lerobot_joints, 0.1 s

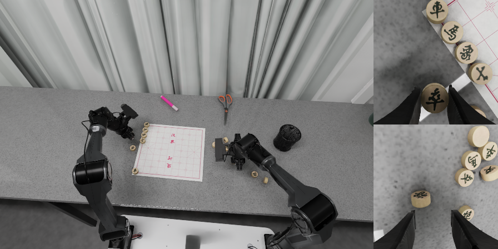R joints 34 91 -74 -12 65 -57, 309 -140 73, 27 -5 -96, 96 4 27, 36. L joints 15 104 -85 -21 64 60, 407 339 46, 26 -22 -94, -65 -76 0, 25. Camera -116 43 905, 56 3 -82, 6 -100 0
{"right_j1.pos": 33.9, "right_j2.pos": 90.9, "right_j3.pos": -73.7, "right_j4.pos": -11.6, "right_j5.pos": 65.0, "right_j6.pos": -56.8, "right_grip.pos": 36, "left_j1.pos": 14.5, "left_j2.pos": 104.4, "left_j3.pos": -84.8, "left_j4.pos": -20.5, "left_j5.pos": 64.3, "left_j6.pos": 60.3, "left_grip.pos": 25}

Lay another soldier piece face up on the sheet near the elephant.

{"right_j1.pos": 34.0, "right_j2.pos": 91.4, "right_j3.pos": -73.6, "right_j4.pos": -11.9, "right_j5.pos": 65.5, "right_j6.pos": -56.9, "right_grip.pos": 36, "left_j1.pos": 14.6, "left_j2.pos": 104.1, "left_j3.pos": -84.7, "left_j4.pos": -20.8, "left_j5.pos": 64.0, "left_j6.pos": 60.7, "left_grip.pos": 18}
